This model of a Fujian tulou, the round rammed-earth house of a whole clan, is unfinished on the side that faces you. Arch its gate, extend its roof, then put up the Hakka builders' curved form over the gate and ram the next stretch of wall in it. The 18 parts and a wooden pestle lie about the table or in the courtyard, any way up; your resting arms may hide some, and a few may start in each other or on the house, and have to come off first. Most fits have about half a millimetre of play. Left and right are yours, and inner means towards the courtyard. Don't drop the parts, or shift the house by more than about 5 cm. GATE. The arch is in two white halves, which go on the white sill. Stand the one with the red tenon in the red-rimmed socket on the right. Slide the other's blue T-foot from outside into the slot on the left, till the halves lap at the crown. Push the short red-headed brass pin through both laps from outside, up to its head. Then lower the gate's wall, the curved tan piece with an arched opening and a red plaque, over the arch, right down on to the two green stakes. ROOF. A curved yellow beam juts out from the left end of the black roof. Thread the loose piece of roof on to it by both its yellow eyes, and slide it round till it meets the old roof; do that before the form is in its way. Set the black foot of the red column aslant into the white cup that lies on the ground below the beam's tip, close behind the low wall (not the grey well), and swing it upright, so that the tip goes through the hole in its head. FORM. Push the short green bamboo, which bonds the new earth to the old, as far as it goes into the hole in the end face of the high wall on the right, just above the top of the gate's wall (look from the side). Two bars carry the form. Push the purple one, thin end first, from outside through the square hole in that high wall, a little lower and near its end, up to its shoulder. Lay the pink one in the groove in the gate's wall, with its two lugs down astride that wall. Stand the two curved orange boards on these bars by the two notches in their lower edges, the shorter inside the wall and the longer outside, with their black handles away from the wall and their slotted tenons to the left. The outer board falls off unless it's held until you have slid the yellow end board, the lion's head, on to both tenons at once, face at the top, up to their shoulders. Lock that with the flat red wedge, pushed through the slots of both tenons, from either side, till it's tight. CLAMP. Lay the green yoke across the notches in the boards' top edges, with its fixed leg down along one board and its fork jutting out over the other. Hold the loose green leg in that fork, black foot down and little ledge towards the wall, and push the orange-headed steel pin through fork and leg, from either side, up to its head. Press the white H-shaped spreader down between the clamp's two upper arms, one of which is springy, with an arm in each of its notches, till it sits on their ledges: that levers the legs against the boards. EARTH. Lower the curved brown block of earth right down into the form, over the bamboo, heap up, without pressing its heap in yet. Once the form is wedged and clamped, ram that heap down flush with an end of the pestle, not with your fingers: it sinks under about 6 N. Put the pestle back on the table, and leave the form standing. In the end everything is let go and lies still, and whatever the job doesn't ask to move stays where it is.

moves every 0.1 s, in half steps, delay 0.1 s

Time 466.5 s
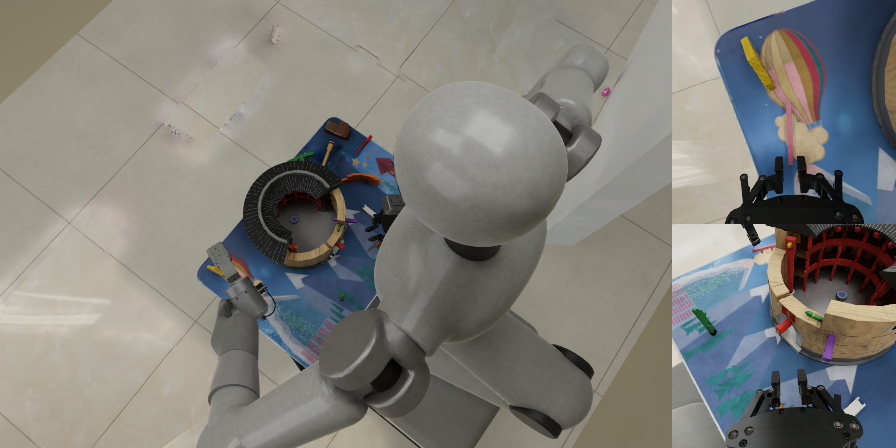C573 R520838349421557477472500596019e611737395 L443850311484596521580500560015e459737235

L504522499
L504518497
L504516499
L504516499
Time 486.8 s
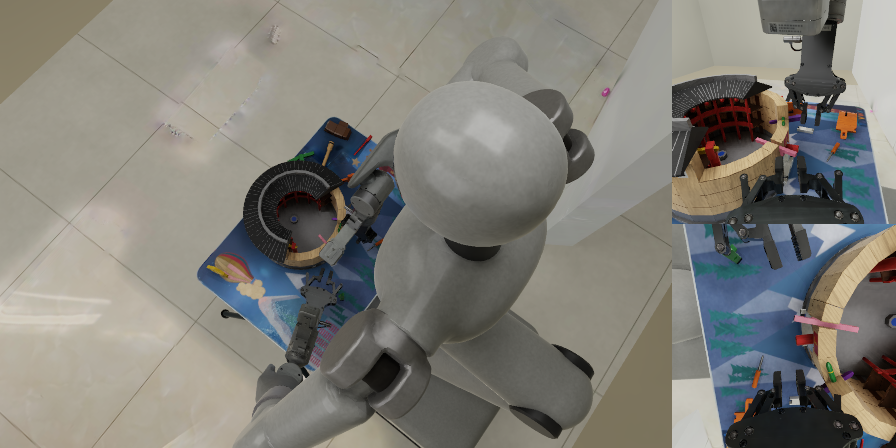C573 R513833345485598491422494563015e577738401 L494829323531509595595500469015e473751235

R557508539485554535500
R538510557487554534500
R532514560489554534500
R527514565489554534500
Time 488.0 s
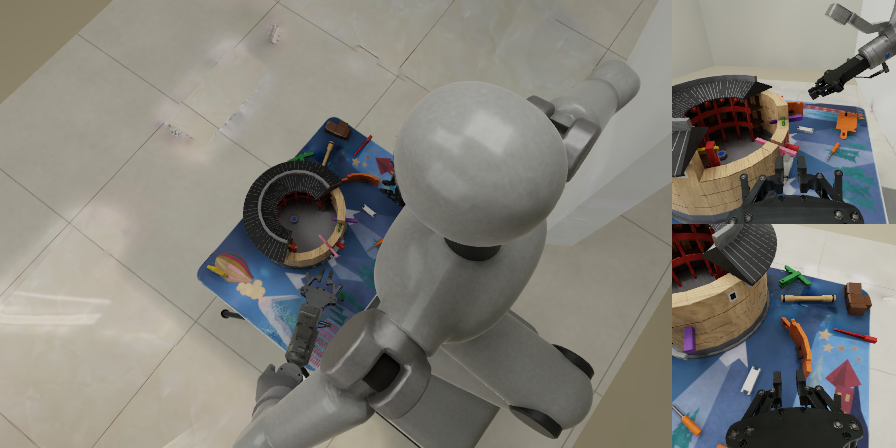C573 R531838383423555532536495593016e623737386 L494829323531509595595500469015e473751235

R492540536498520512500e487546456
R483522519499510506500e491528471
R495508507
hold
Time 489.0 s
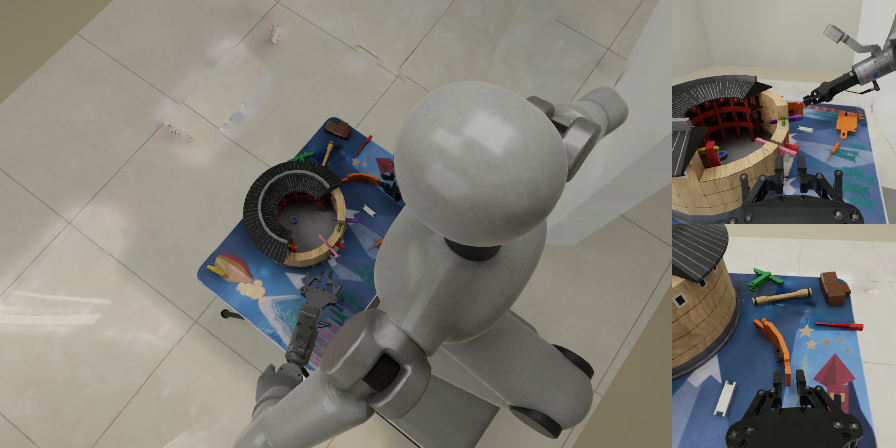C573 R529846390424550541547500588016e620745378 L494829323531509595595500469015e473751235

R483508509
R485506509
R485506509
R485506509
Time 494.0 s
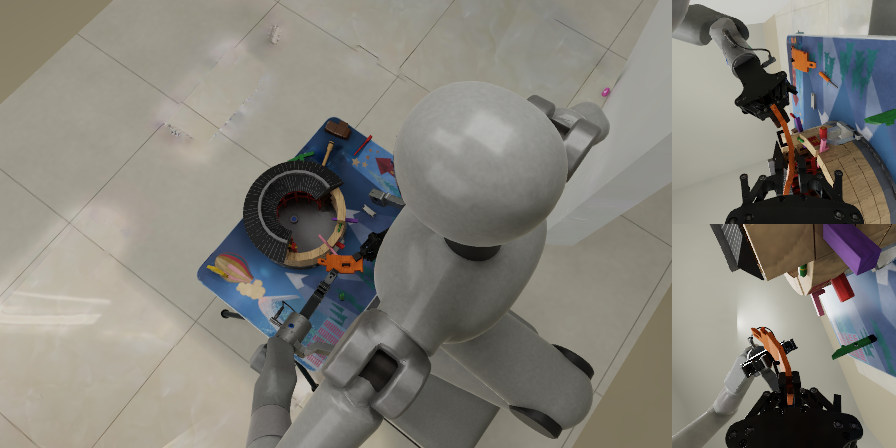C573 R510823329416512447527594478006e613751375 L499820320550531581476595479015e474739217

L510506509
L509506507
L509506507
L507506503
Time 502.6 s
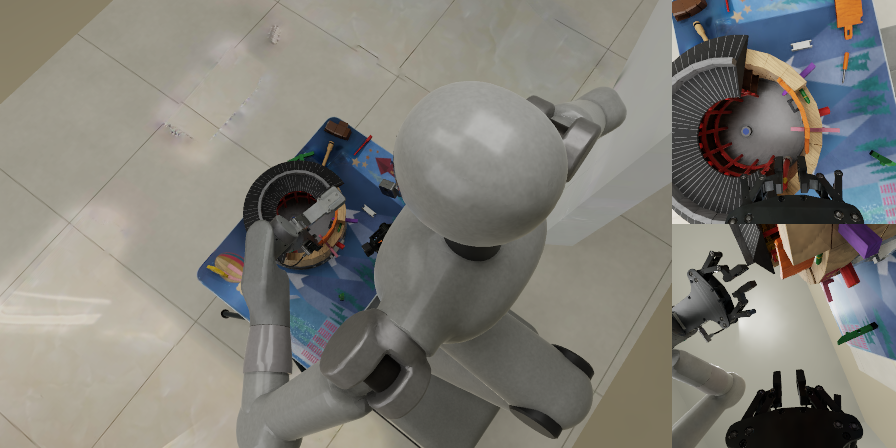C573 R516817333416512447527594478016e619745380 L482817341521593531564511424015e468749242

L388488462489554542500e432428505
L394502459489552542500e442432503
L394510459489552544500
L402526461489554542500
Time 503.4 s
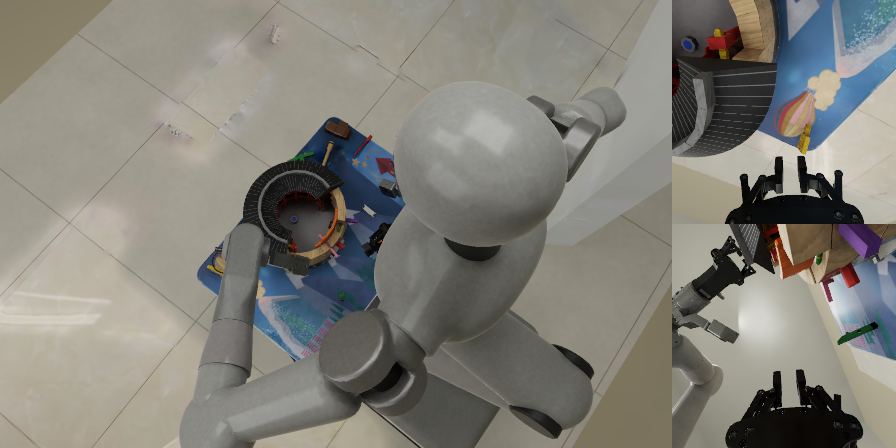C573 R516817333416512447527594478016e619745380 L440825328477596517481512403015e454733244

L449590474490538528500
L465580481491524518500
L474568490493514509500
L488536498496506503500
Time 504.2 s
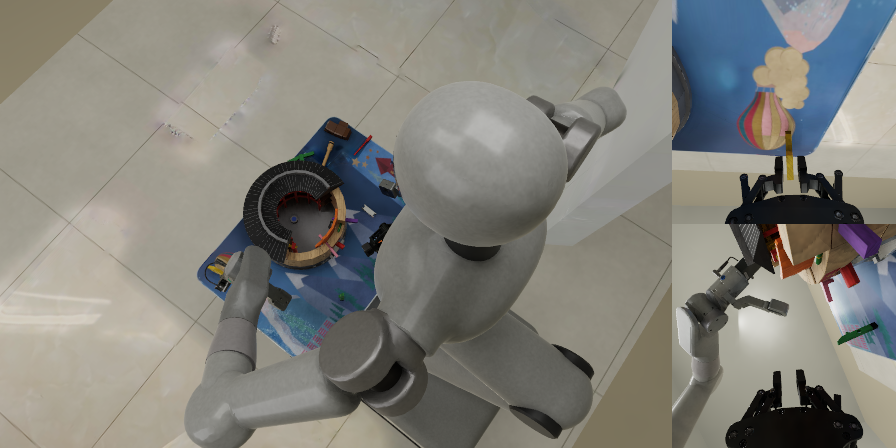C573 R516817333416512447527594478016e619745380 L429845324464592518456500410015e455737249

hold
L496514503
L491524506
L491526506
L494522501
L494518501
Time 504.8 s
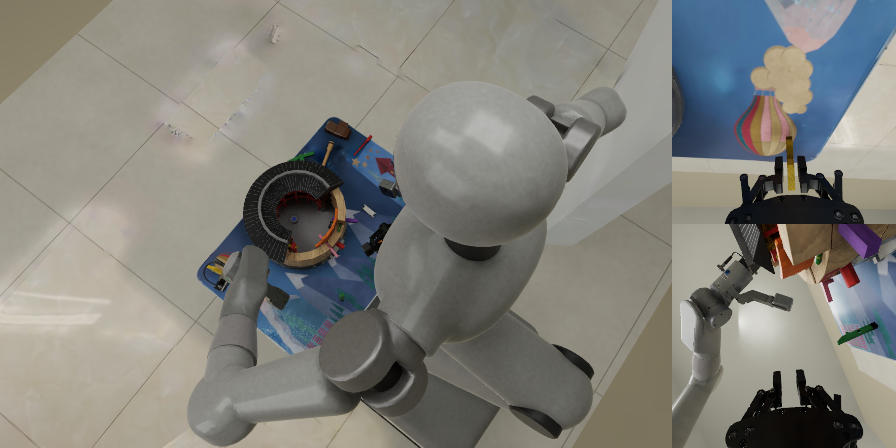C573 R516817333416512447527594478016e619745380 L427848325464592518456501410015e456738252

L496516501
L496514503
L498512502
L498512500
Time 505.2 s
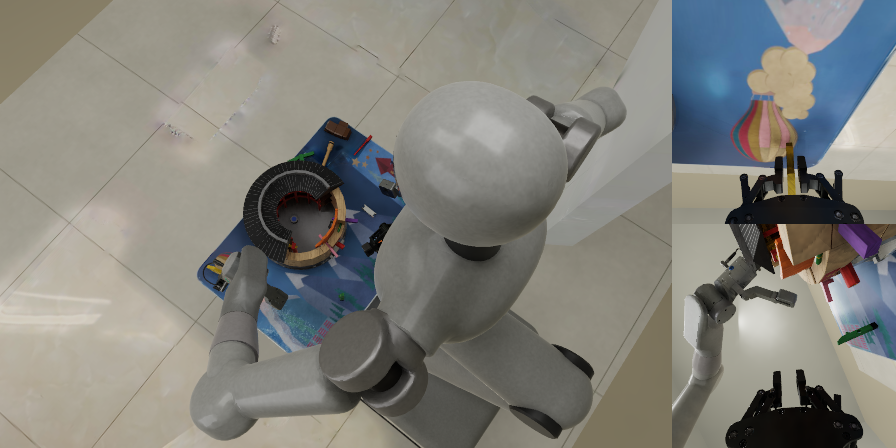C573 R516817333416512447527594478016e619745380 L426851326464592518456501410015e457740254

L498512500
L498508500
L500506500
L500504500500500500485
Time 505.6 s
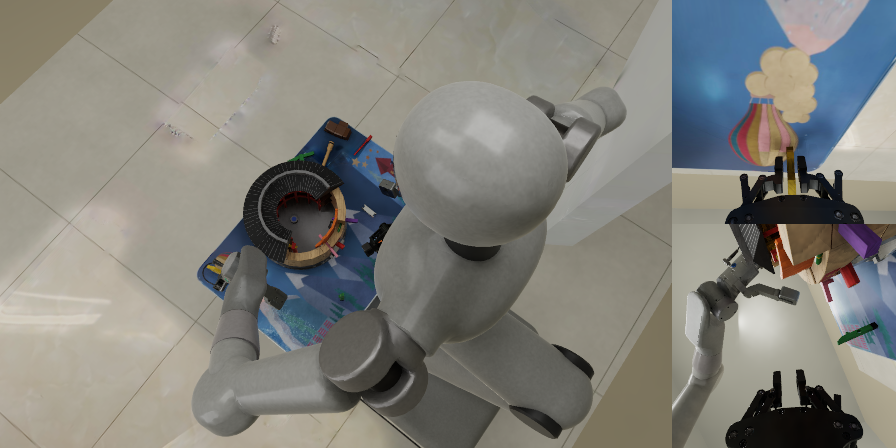C573 R516817333416512447527594478016e619745380 L425853326464592518456500410015e457740255

L502502500500500500485
L502500500500500500491
L502500498500500500493
L500500498500500500493
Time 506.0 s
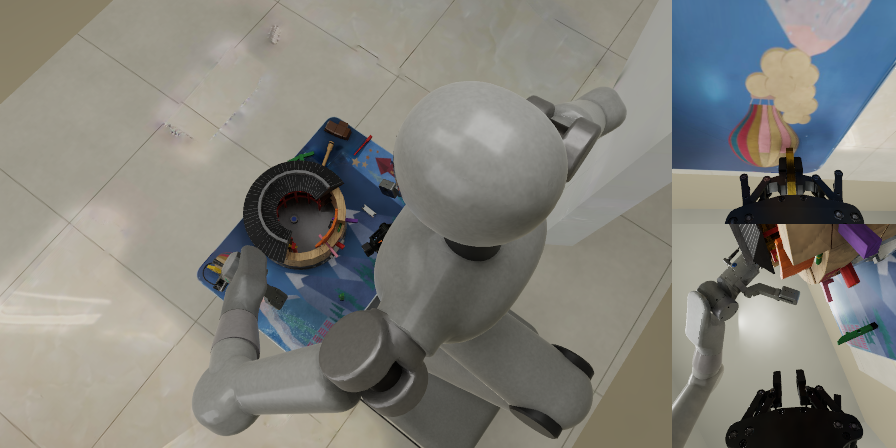C573 R516817333416512447527594478016e619745380 L426853326465592518456501410007e457740255

L498500498500500500493
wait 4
R505488517514506510500 L508480497501494496493
R508476535526512520500 L516460497504488489493
R509470541532516525500 L531446503510472474493
R509470541537518526500 L543444503514460461493
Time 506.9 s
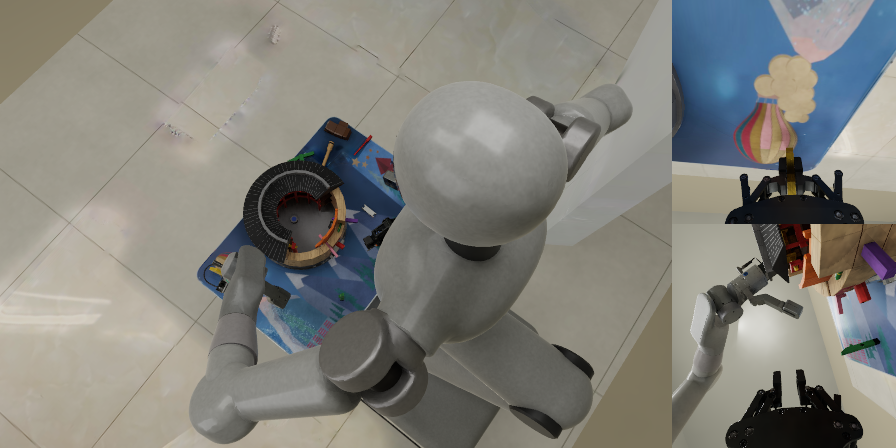C573 R517814338412510454517598489016e621743380 L429849324470594517462505407007e456739252

R492476526527512518500 L549446500513454457493
R473484510516506510500 L552452494511450456493
R476490502507504507500 L550458494509450454493
R488494500 L547464492508450452493
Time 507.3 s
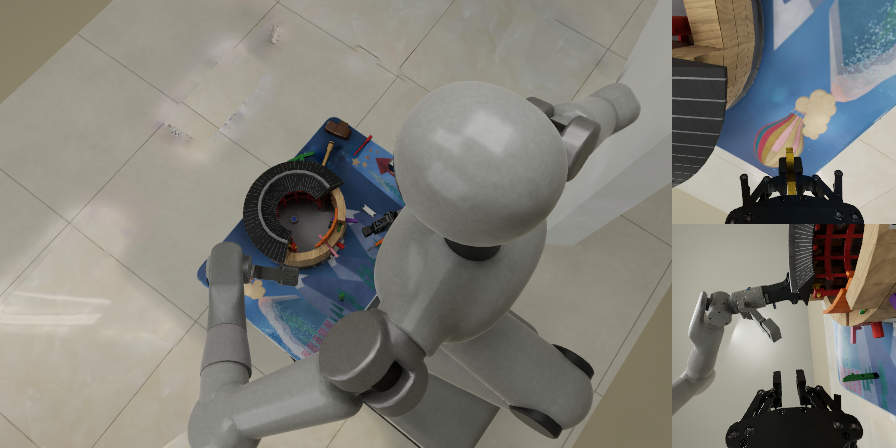C573 R515810343408507462506600505016e624741379 L441840323495598518500518402007e456736244

L545468491506450452493
L545470489504450451493
L543472489502450451493
L540474485500450451493
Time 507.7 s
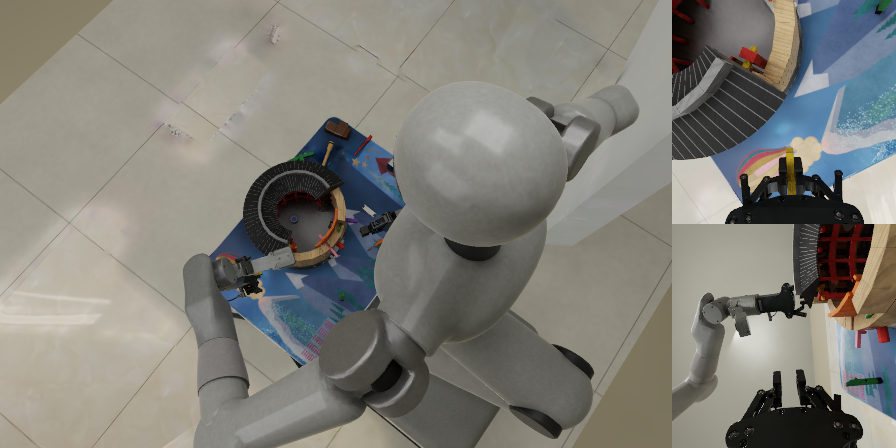C573 R514810343407506463505600505016e623742379 L452833321523594525541514410007e458736238

L542476485498452450493
L540478485498454450493
L540478487498454450493
L542480485496454448493
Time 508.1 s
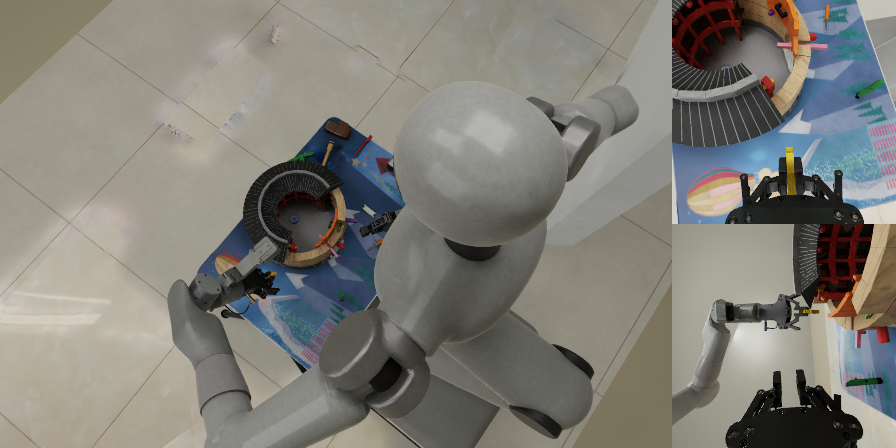C573 R514810343407506463505600505016e623742379 L461828318546581536570492429007e461737232

L543480489495454446493
L543480493495454446493
L544480497497456446493
L545480501497456446493
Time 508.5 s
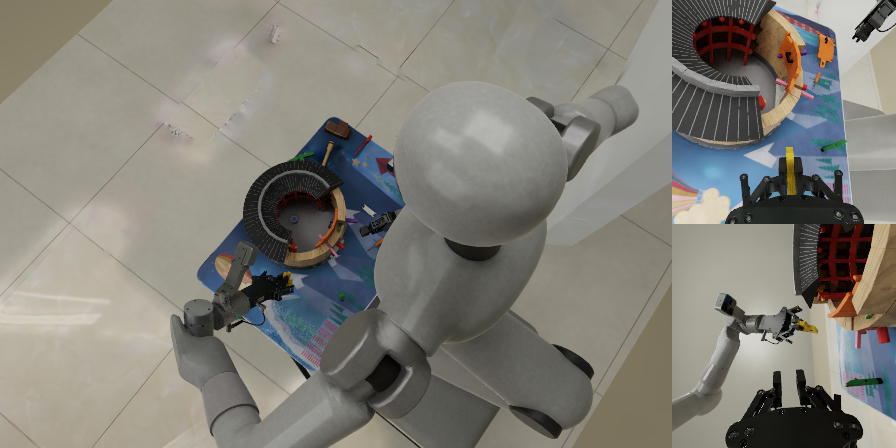C573 R514810343407506463505600505016e623742379 L471823317560561552580459456007e466740227

L546480509497456446493
L547480513499458443493
L546480521501458443493
L545480527501458443493
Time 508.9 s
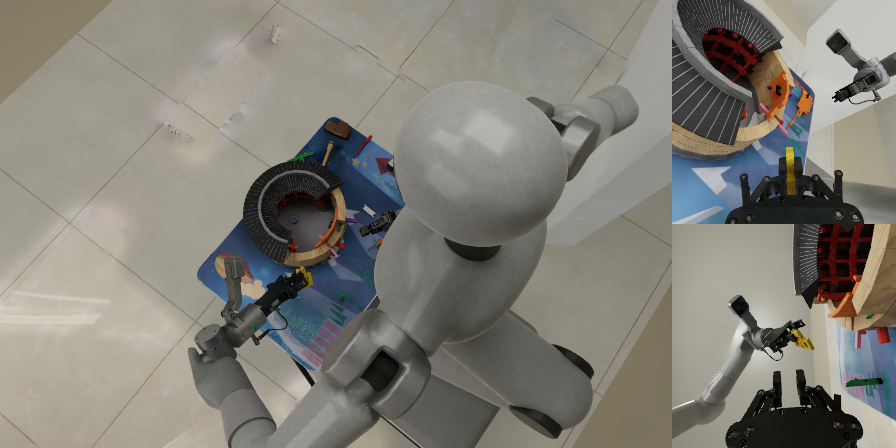C573 R514810343407506463505600505016e623742379 L480819319560537571567428480007e474743223

L544482535501456443493
L543482542503456445493
L544480547505458444493
L543480552507456444493
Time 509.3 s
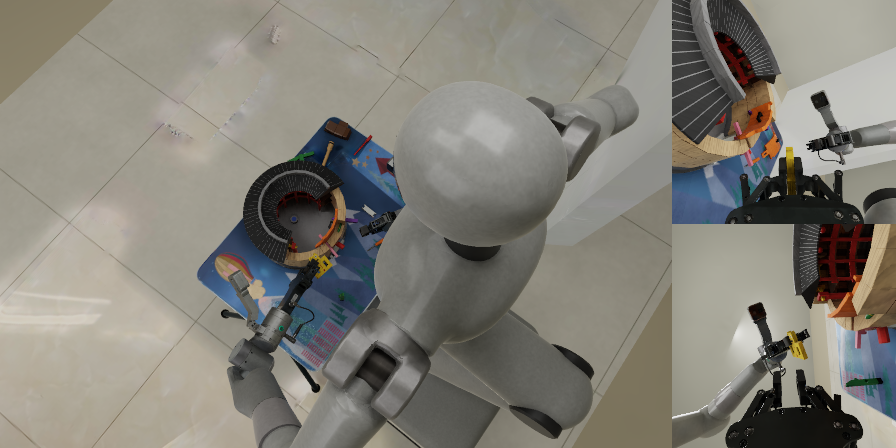C573 R514810343407506463505600505016e623742379 L488815327545514588536407496007e485749221

L545480553508458448493
L547480553508460452493
L544482547506470465493
L545486539506478477493
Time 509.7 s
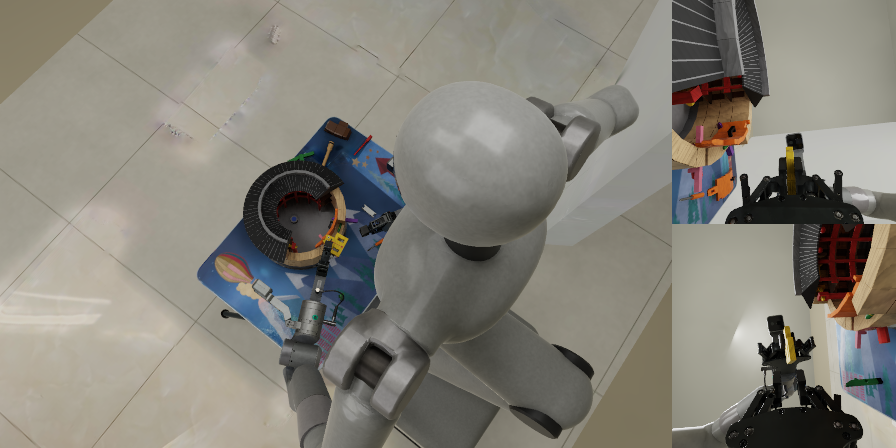C573 R514810343407506463505600505016e623742379 L497811337521498598503400497007e500755221

L522490521504488489493
L505496507
L494498503
L494498503
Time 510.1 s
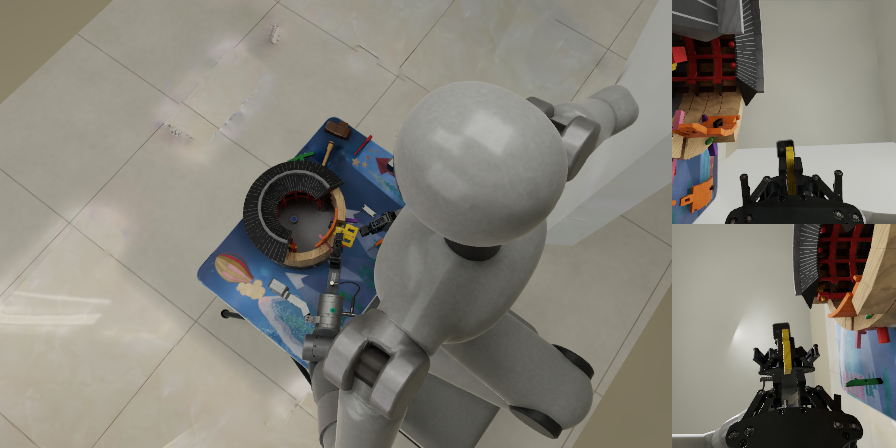C573 R514810343407506463504600505016e623742379 L502810341514495599495400495007e506757222

L494496503
L494496503
L496498501
L498498500
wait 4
R489500496
R479502493500498500500
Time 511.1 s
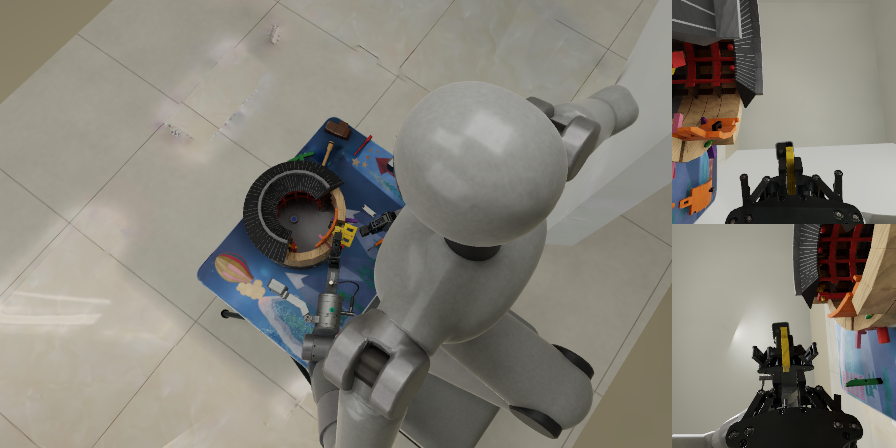C573 R514810343407506463505600505016e623742379 L501810341513494599495400495008e506757222

R476502492
R480502491
R486502490
R489502492
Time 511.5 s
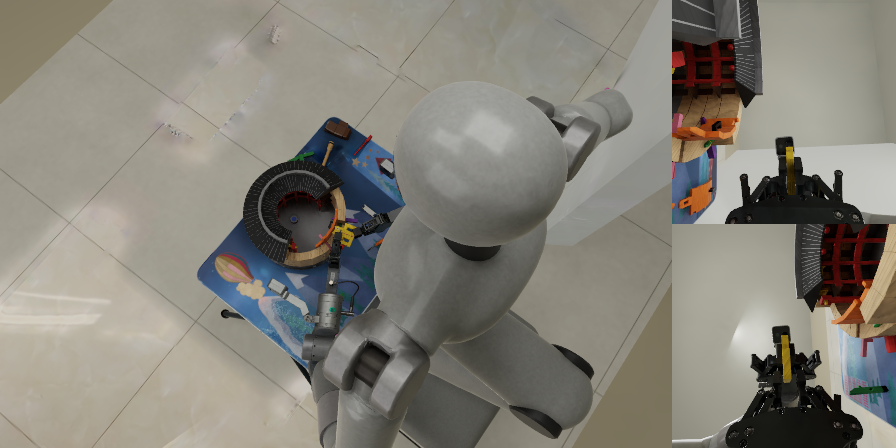C573 R509810342407506463504600506016e621744378 L501810341513494599495400495008e506757222

R489502492
R488502490
R492502491
R497502494
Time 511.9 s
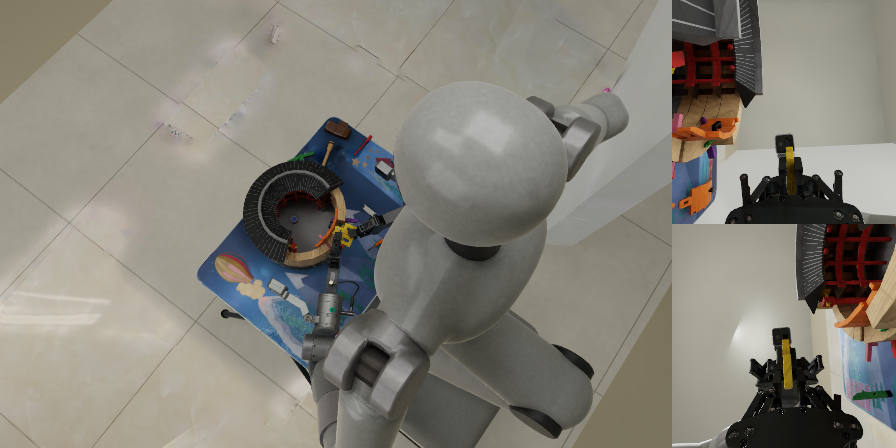C573 R507810341407506463504600506016e620746377 L501810341513494599495400495008e506757222

R497502496
R499502496500498498484
R501502496500498498484
R501502496500498500492
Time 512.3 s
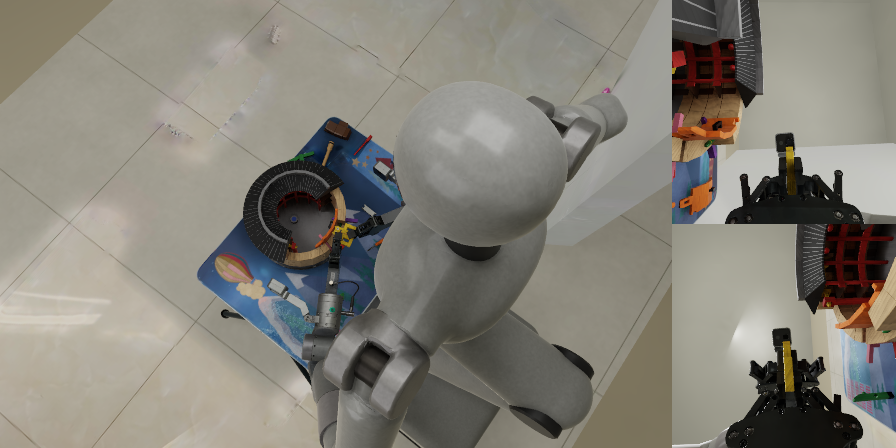C573 R506810340408506462504600506008e619746377 L501810341513495599495400495008e506757222

R504502497500498498494
R504502497500498498494
R502502498500500500494
hold
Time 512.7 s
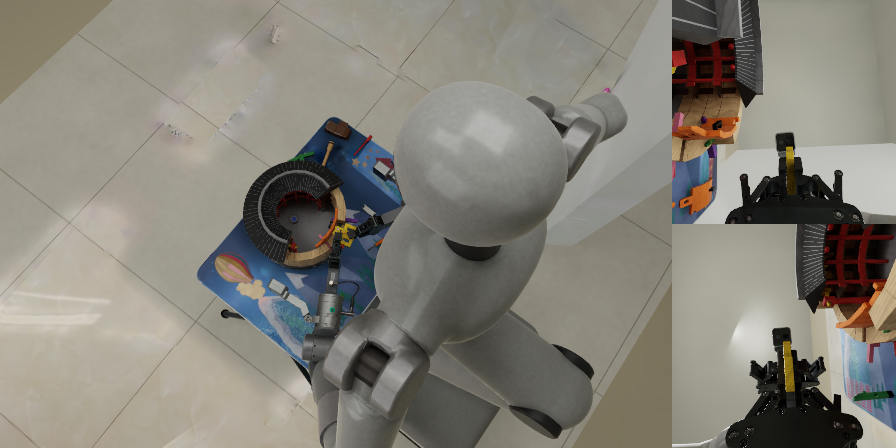C573 R506810340408506462504600506007e619746378 L501810341513495599495400495007e507757222

hold
hold
hold
L498500500500500500514
L498500500500500500511
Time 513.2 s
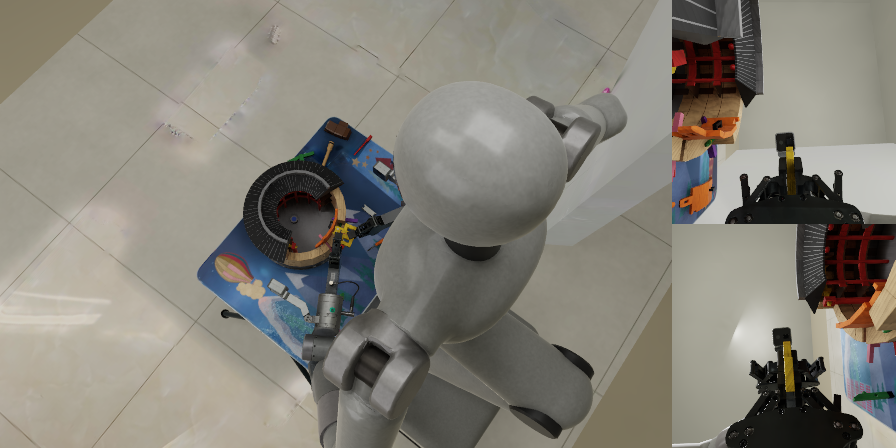C573 R506810340408506462504600506007e619746377 L501810341513495599495400495008e506757222

L500500502500500500509
R498496502 L502502500
R498496502
R498496502
R498498502
R509502503508498501494 L499504480498502502540
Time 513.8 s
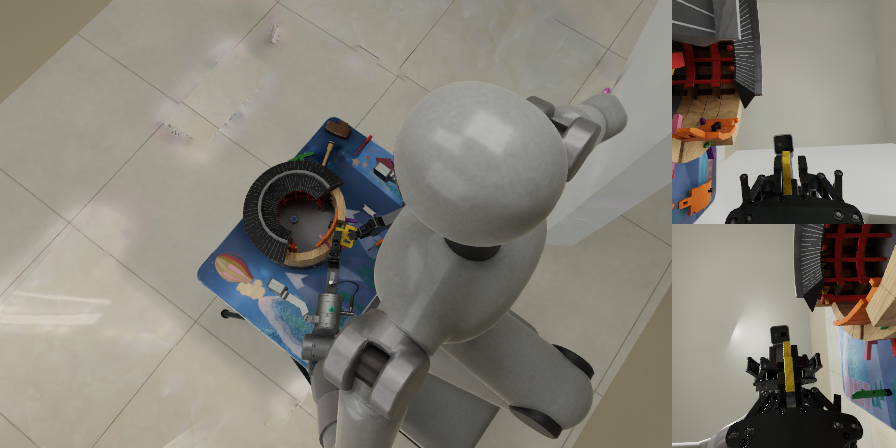C573 R507811340408506462505600506007e620746378 L501810341513494599495400495017e506757222

R521506505514494502494 L496504462498502502540
R522514498531488505494 L496512448489518508532
R515520491546486509494 L499516445480532515513
R506520489557484511494 L498520448475542522500
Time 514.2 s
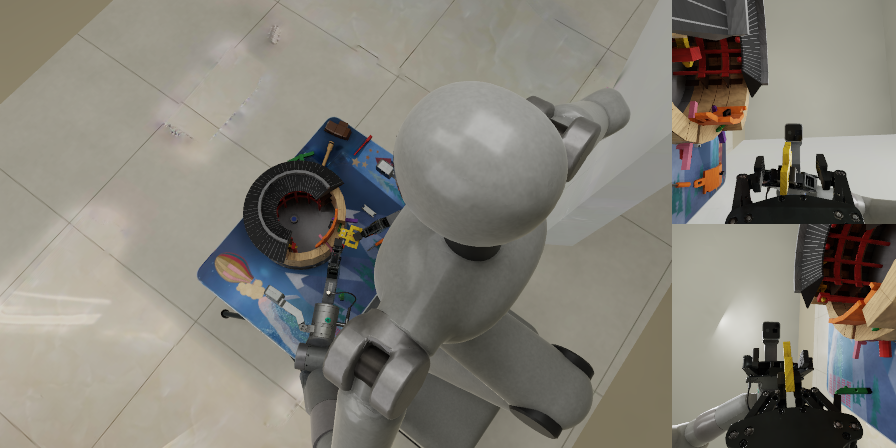C573 R510813340410511458501597523007e620744379 L501811333522500598499400501057e502753218

R504518489559480513494 L504520451473546523500
R504516489559480513494 L502522453475542520500
R503516491561480512494 L505522457479540518500
R502514489561480512494 L515524479486528512500
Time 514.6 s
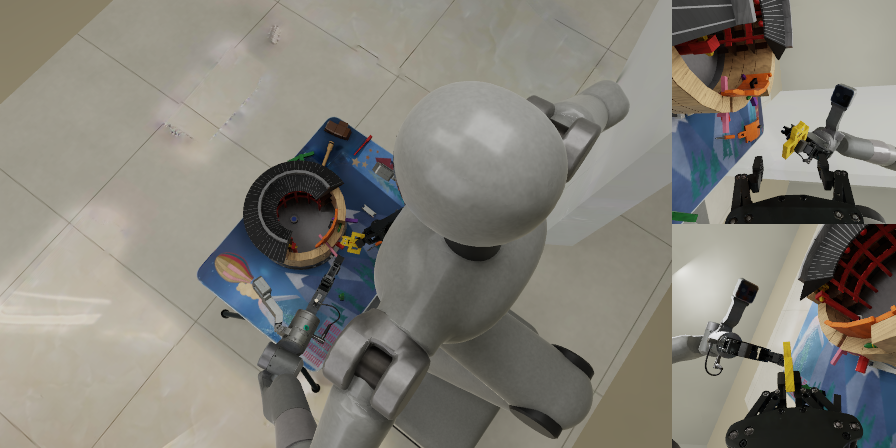C573 R511817337415523453487578561007e620743382 L501816323548522585517403516059e490747214

R500514490559482513494e505492505 L520524501491516508500
R500514488559482513494e504494501 L521514505494508503500
R502516488558482511494 L511504502
R501514484555482511494 L506500499
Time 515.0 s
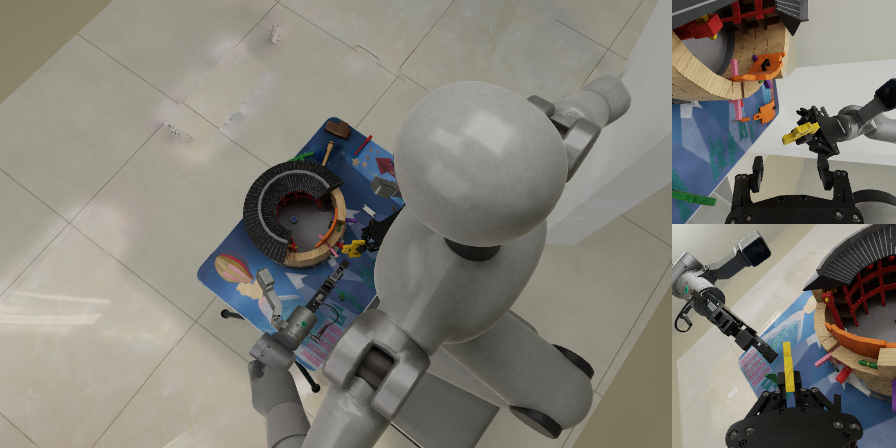C573 R512821334419537455471542586007e620741384 L504820322555530578524405520059e486747216

R499514484550484510494 L504502497
R492508479535488506494 L504502497
R487500472523492504494 L504502497
R489496480511496504494
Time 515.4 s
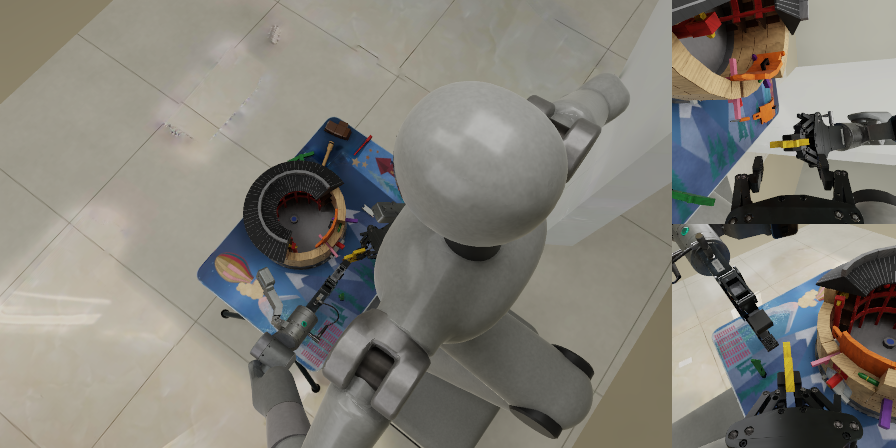C573 R511824331421546460460511591007e619741384 L504820322555530578524405520059e486747216

R494496491
hold
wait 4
L508504511
L513506518502500498500
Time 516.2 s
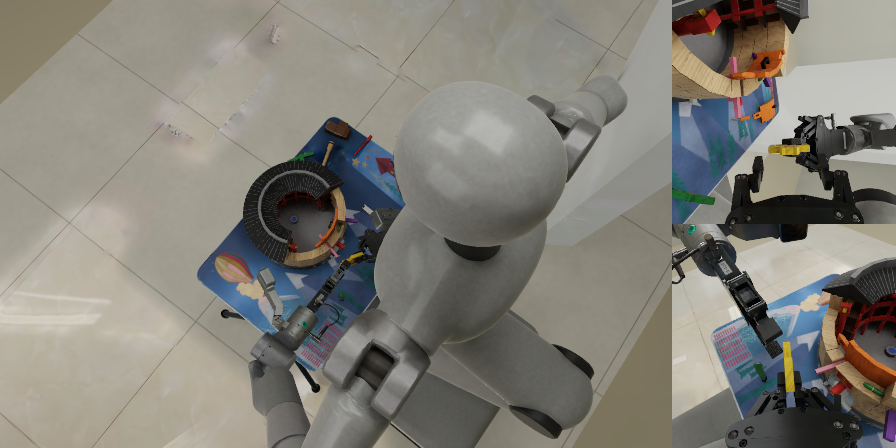C573 R510823329421546460459508591007e619742383 L505820322556530577524405520059e487747216

L514506522
L511506518
L509504517
L506504513
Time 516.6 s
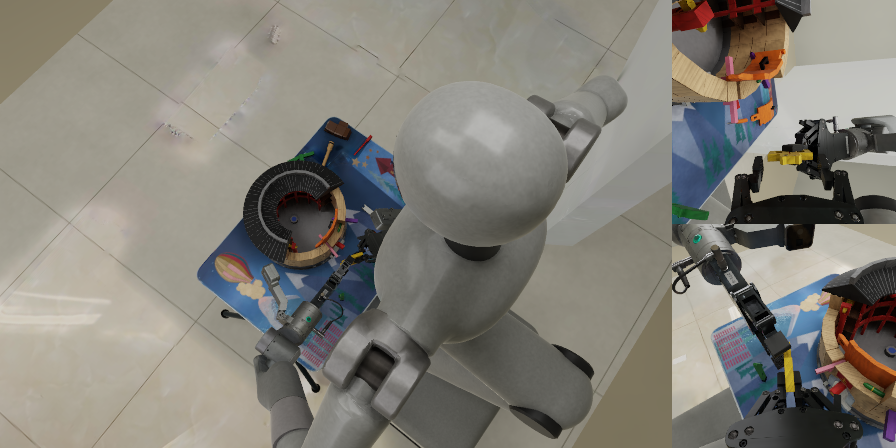C573 R510823329421546460459508591007e619742383 L507821325556529578523405519059e488749218

L506502511
L506502511
L506502513
L506502511500500500496
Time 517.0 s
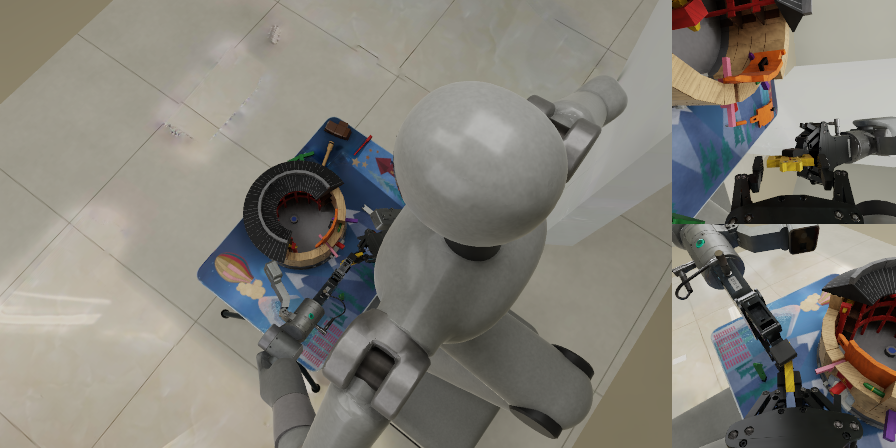C573 R510823329421546460459508591007e619742383 L508822327556529578523405520059e488750219

L503502508
L501500504500500500460
L501500504500500500460
L500500502500500500460
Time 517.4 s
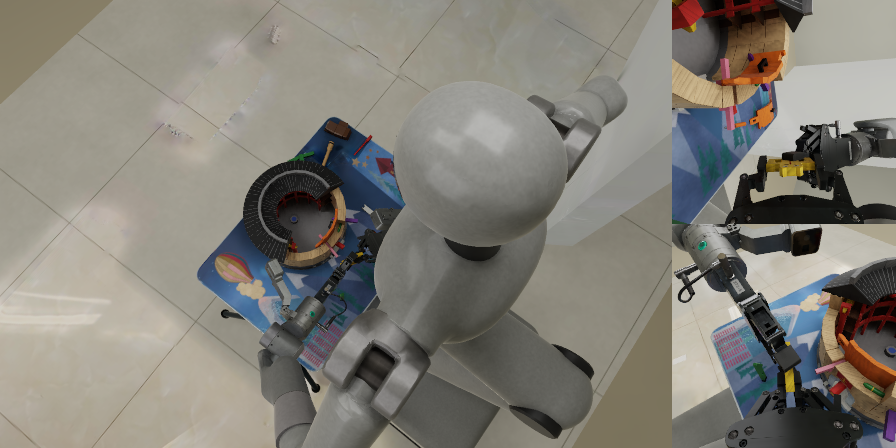C573 R510823329421546460459508591007e619742383 L509822328556529578523405520050e489751220

L500500502500500500460
L500500502500500500460
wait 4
R502500500500500500514
R502500500500500500512
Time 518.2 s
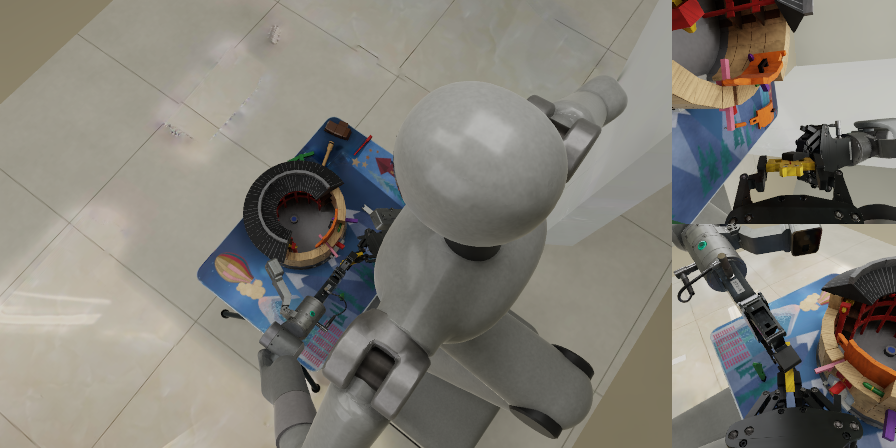C573 R510823329421546460459508591008e619742383 L509822328556529577523405520050e489751220

R500500500500500500509
hold
hold
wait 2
R518494511498502498538 L492476487
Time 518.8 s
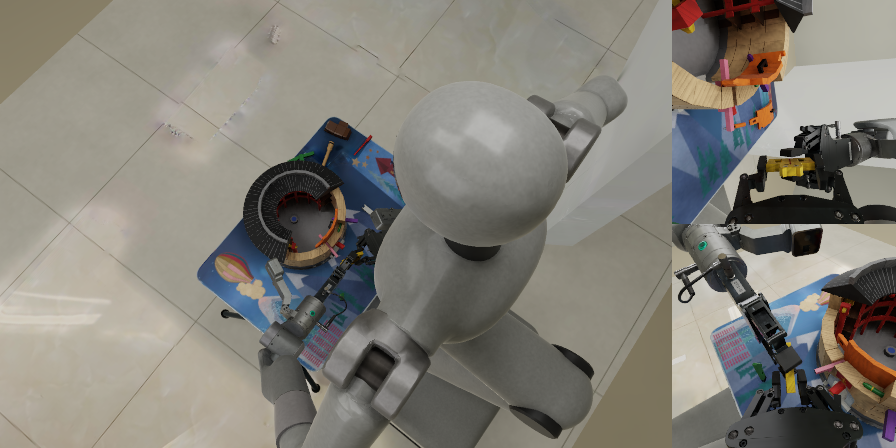C573 R510823329420546460459508591018e619742383 L509822328556529578523405520050e489751220

R536486520497506496538 L484452476
R546494535488524488527 L483466481
R547502539476542480509 L491488493
R547510539472550476500
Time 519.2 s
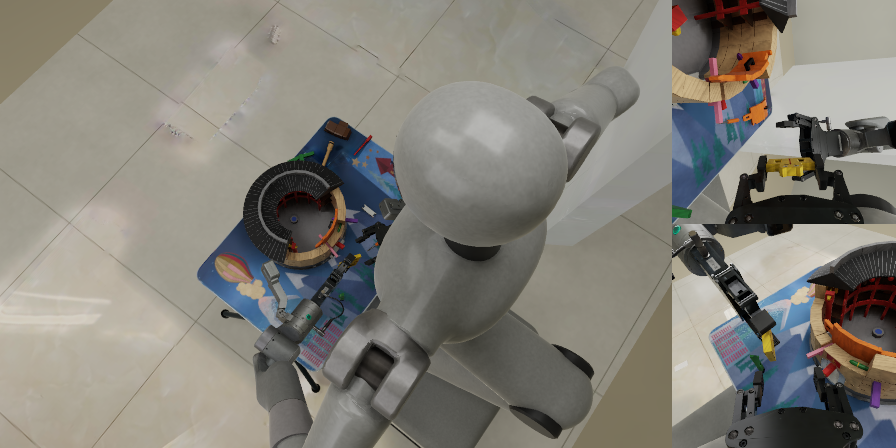C573 R517822334419548467472517594055e623737385 L507816325556529577523405519050e487747216

R545512537469552475500 L494500501
R540514536469552475500 L494500501
R536514535469554475500 L494500501
R534512533469554475500
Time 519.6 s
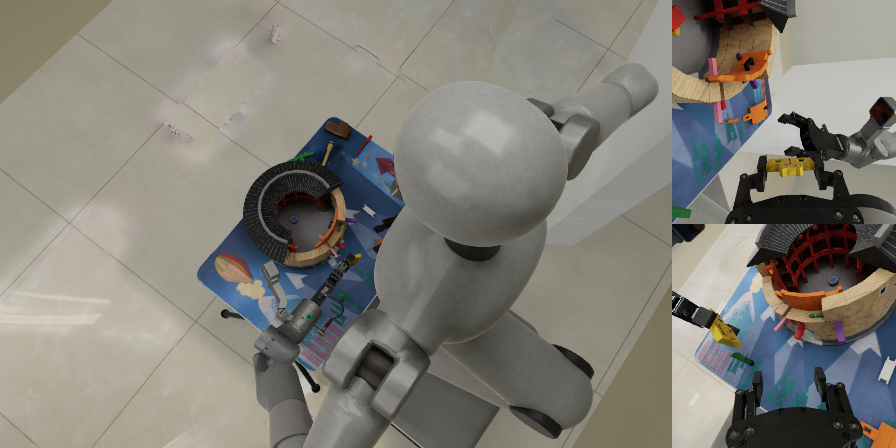C573 R525825343420558487514539591056e629733382 L507816325556529577523405519050e487747216

R533512531469554475500
R531512531471554474500e524494472
R529512530471554474500e523496470
R529512528469554475500
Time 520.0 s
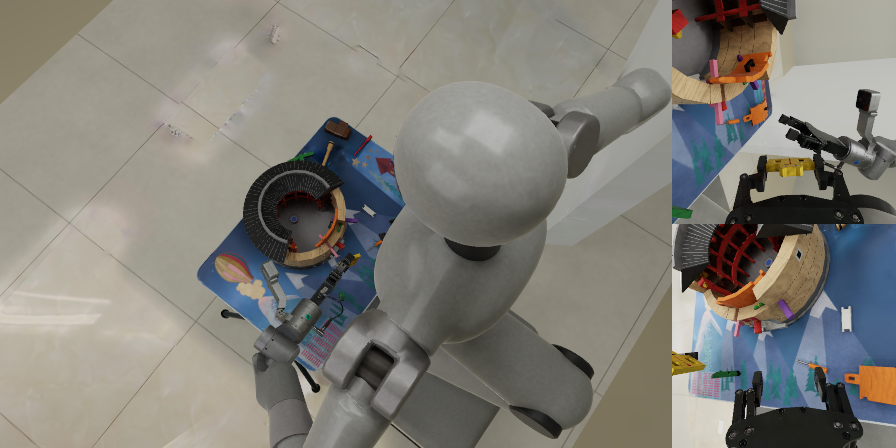C573 R531828349429570501550549571056e633731379 L507816326556529577523405519050e487747216

R527512530470554477500
R526510532470554477500
R528510532470554477500
R526510534472554476500
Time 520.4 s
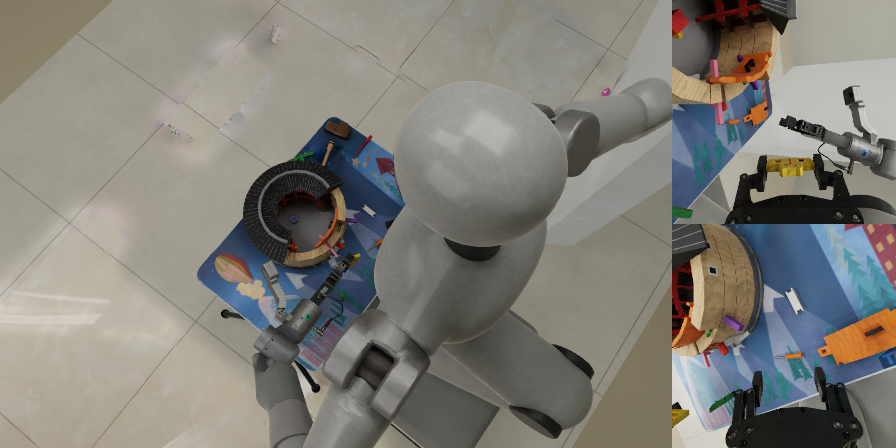C573 R538831356448585509583548527056e635732375 L507816325556529577523405520050e487747216

R526510534472554476500
R526510536472554476500e505518467
R529512538472556476500e500522464
R531514540471556474500
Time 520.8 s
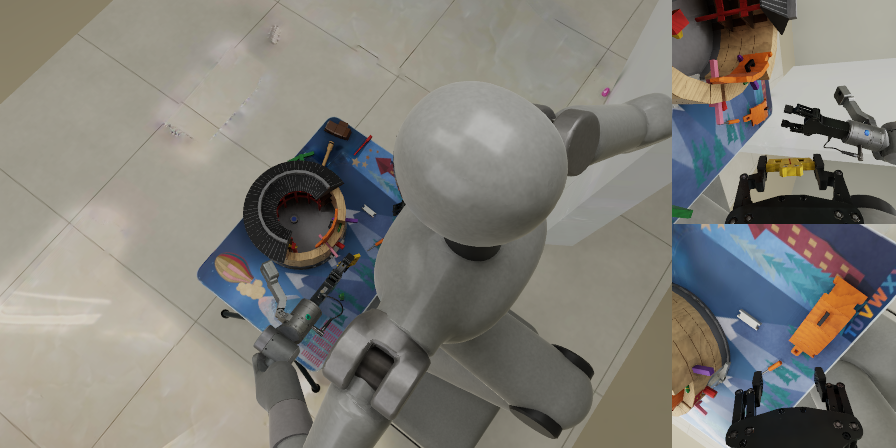C573 R545834362468595506593532483056e636734370 L507816325556529577523405520050e487747216

R533518543471554474500
R528520548474552478500
R530524548476548480500
R522532537486534486500e482534466
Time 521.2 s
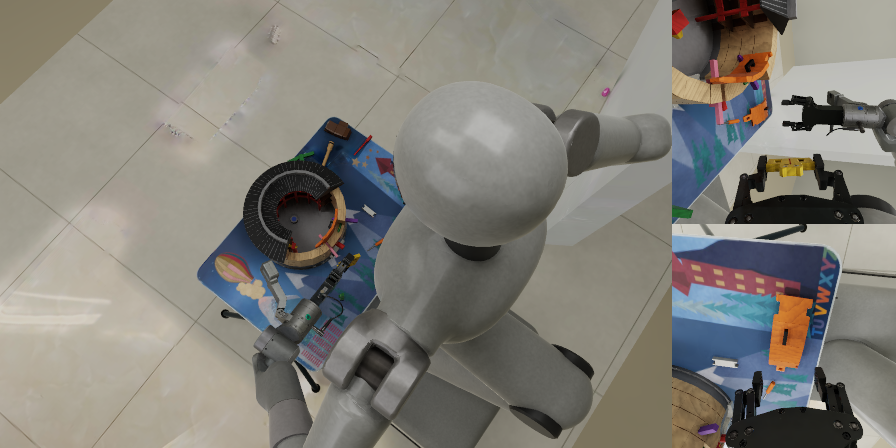C573 R552838369486599493583507444056e634739366 L507816325556529577523405520050e487747216

R512540526492522491500e479536461
R505526507493512495500
R501508506
R499500504
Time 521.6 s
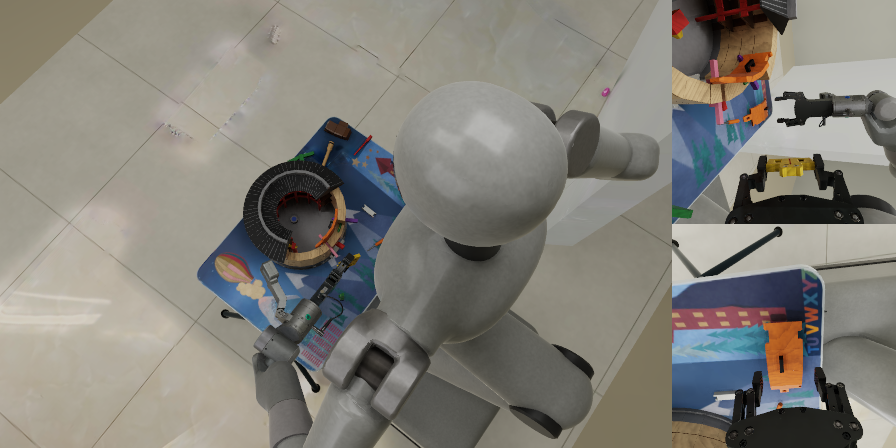C573 R555844373491599488575499434056e631744361 L507816325556529577523405520050e487747216

hold
hold
R498516500
R498528498
R497530494
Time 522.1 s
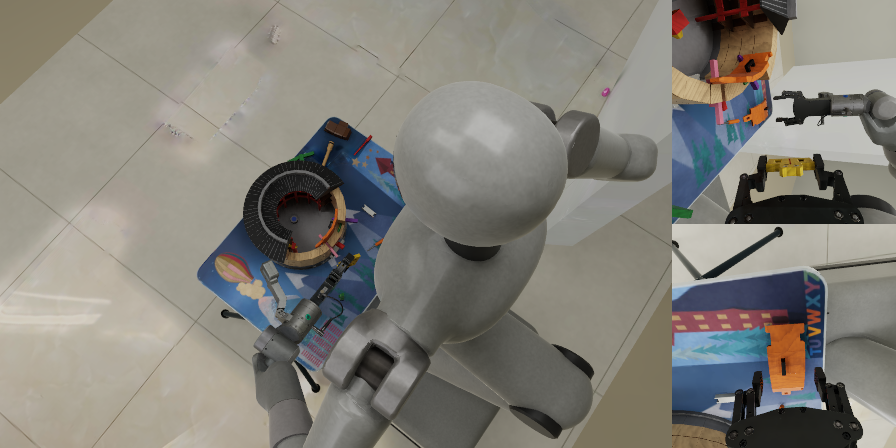C573 R555846373491599488574499433056e630745361 L507816325556529577523405520050e487747216

R497522496e490516477
R497518496e492514475
R498516498
R500514498
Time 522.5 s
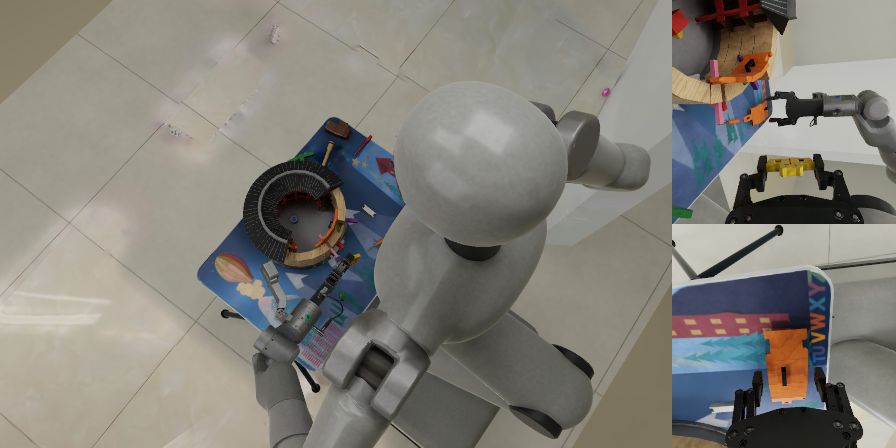C573 R554850372491599488575499434056e628747358 L507816325556529577523405520050e487747216

R498514500
R497516496
R498510498
R498504498500500500495e498506486
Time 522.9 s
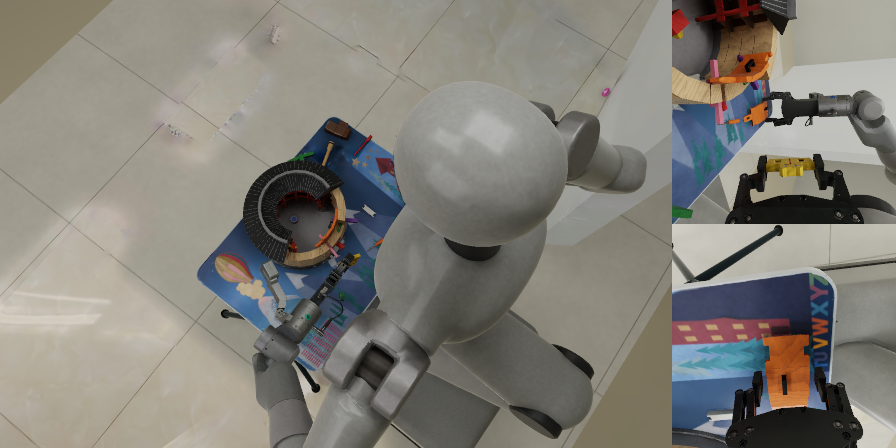C573 R554853372491599488574499433056e627749357 L507816325556529577523405520050e487747216

R500504500502500500495e498504486
R502502498500500500460
R504502499500500500460
R504502499500500500460
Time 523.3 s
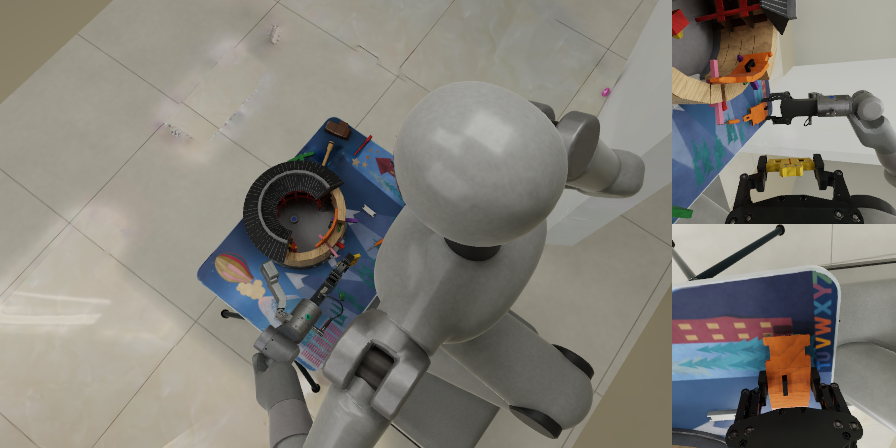C573 R553853372491599489575499433045e626749356 L507816325556529577523405520050e487747216

R504502499500500500460
R504500499500500500460
hold
hold
